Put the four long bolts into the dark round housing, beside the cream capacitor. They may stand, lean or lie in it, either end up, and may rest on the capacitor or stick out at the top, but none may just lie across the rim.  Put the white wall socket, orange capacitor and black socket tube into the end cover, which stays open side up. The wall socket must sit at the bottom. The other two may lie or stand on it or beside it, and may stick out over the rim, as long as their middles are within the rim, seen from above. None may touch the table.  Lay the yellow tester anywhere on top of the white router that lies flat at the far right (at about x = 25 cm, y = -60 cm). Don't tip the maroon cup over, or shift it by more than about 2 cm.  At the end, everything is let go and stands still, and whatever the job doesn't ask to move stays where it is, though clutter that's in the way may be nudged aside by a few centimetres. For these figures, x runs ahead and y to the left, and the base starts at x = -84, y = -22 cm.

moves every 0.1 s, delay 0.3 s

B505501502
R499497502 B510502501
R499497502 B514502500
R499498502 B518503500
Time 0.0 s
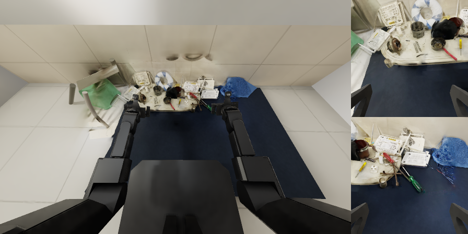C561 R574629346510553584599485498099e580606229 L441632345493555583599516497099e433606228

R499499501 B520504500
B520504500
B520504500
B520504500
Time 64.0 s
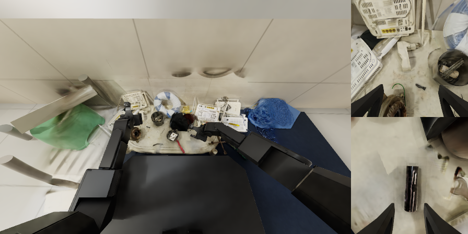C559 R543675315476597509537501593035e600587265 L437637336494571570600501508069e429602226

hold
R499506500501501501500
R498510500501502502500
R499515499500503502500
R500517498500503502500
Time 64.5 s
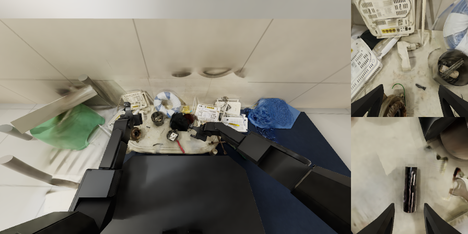C559 R543675316476597509537500593035e600587265 L437637336494571570600501508069e429602226

R501516497
R501513497
R500511498
R499509500
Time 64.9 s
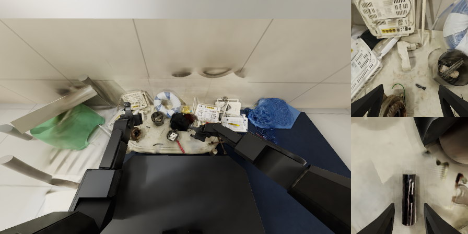C559 R541679317473596511540500592035e597588266 L437637336494571570600501508069e429602226

R500508502
R500507502
R501505502
R501503501
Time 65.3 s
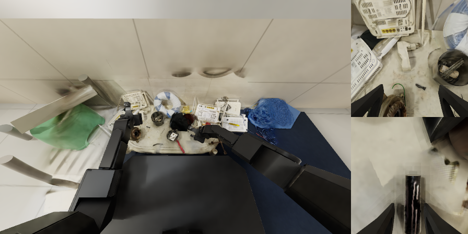C559 R541683316473596511540501592035e595589267 L437637336494571570600501508069e429602226

R502501501
R501501501
R501501501
hold
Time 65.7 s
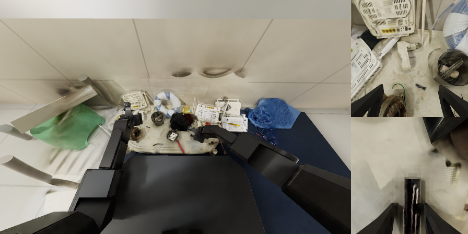C559 R540684316473596511540501592035e594589267 L437637336494571570600501508069e429602226

R501501501
R501501501
R501501501
R501501500
R501501500
R501501501
hold
R501501501500501499465
R501501501500501499465
R500501499500500500479
R500501498500500501481
R500501498500500500481
R501501498500500500481
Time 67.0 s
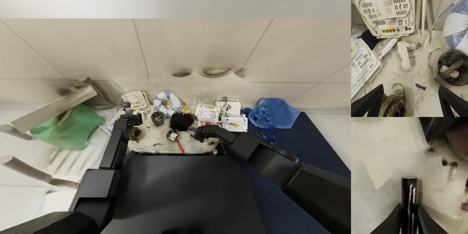C559 R541684317474596512541500591019e594589267 L437637336494571570600501508069e429602226

hold
hold
hold
hold
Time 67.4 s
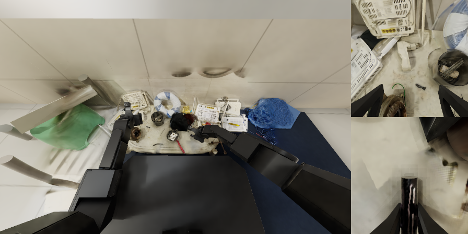C559 R541684317474596511541500591019e594589267 L437637336494571570600501508069e429602226

R499495500
R499489500
R490481495
R482476489
R462473485499502501490
R449470486499503500490
R433471494499503501490
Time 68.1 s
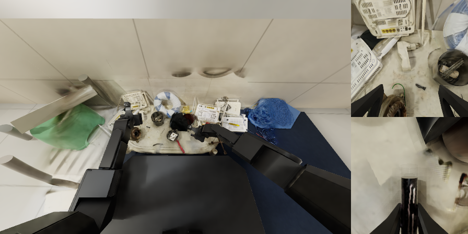C559 R540680316476597511540499591019e595589266 L437637336494571570600501508069e429602226

R424472499499503502490
R432480507498503501490
R443487512498503500490
R462495520499503498490
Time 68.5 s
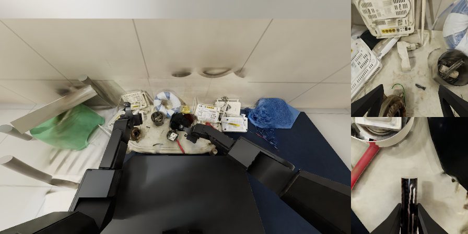C559 R524671312484598510545498589019e589593263 L437637336494571570600501508069e429602226

R473501520499502498490
R487505514499501497490
R493506508
R497504504
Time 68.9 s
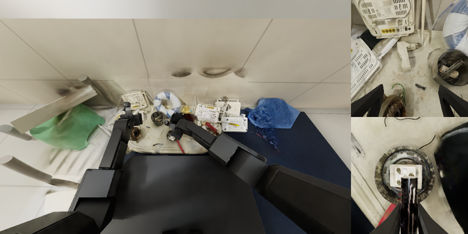C559 R503665316483598509549501587019e573595268 L437637336494571570600501508069e429602226

R498502503
R498500502
R497500502
R497499502
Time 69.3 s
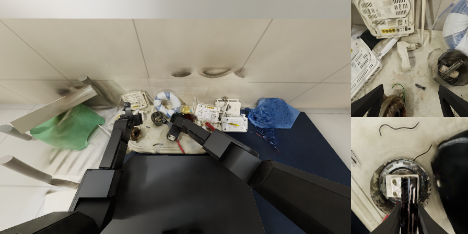C559 R501667319485599508550501587019e568594271 L437637336494571570600501508069e429602226

R497499502
R498499502
hold
hold
hold
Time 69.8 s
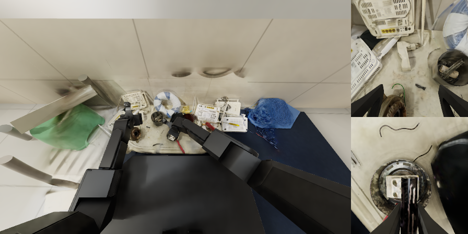C559 R500667319485599508549500587019e568594272 L437637336494571570600501508069e429602226

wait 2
Re505493512
Re508485524
R505501503e510479530
R509502502e511477530
R505502499e505475531
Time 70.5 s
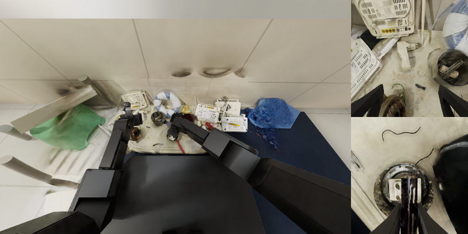C559 R498667319484598508550501587019e568592274 L437637336494571570600501508069e429602226

Re500472534
R502499501e497468536
R508502502e495466535
R511505501e491466533
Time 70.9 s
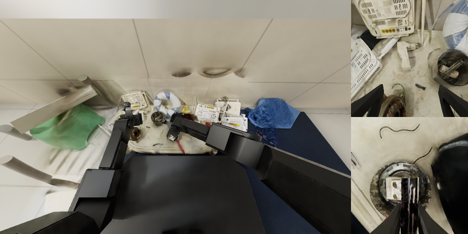C559 R499667319485599508549501587019e569585284 L437637336494571570600501508069e429602226

R510506499499502498490e486466532
R508504500e481463531
R507501504e477463530
R505501503
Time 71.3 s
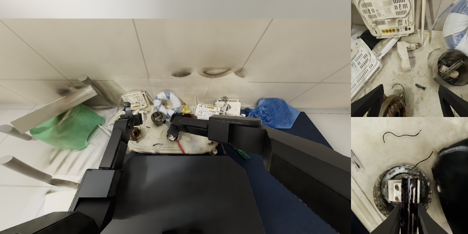C559 R498666319484598508549501587019e567576294 L437637336494571570600501508069e429602226

R503501501
R504504499
R506505498
R504502501
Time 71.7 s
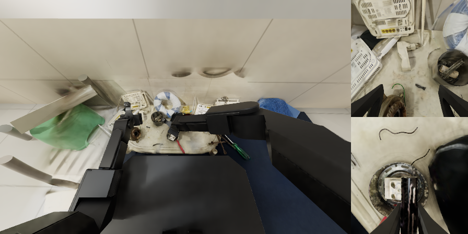C559 R499666320485598509548499588019e563568301 L437637336494571570600501508069e429602226

R502500502
hold
R500502498
R500501498
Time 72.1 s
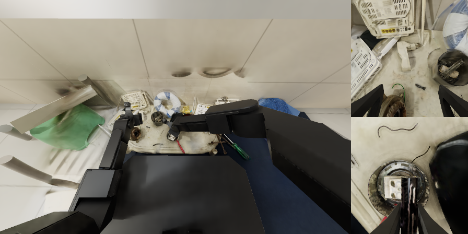C559 R500667320485599509549500587019e562566302 L437637336494571570600501508069e429602226

hold
hold
hold
hold
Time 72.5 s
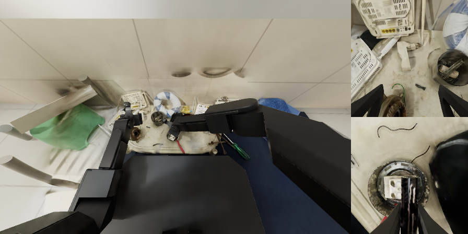C559 R500667320485599508550500587019e562566302 L437637336494571570600501508069e429602226

R500508499
R500514498
R501521498
R505526498499502498490
R508525497499502497490
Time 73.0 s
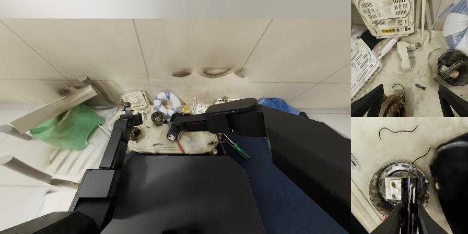C559 R499667320484598509549500587019e561566302 L437637336494571570600501508069e429602226

R507520498500502497490
R506512500
R505508499
R505507498
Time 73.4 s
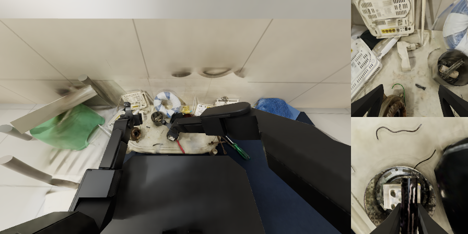C559 R499673320484598509549500587019e557569300 L437637336494571570600501508069e429602226

R505507498
R505507498
R504506498
R502504498500500500514
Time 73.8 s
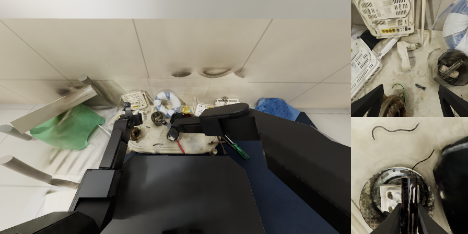C559 R499674320485598509550500587019e556569300 L437637336494571570600501508069e429602226

R501502500500500500514
R501501500500500500513
hold
hold
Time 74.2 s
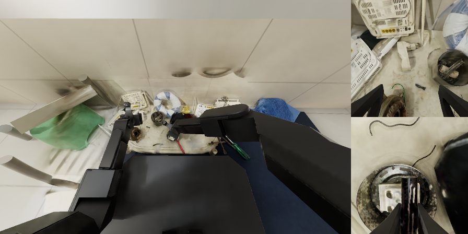C559 R500675320486599509551500586025e556570299 L437637336494571570600501508069e429602226

hold
hold
hold
hold
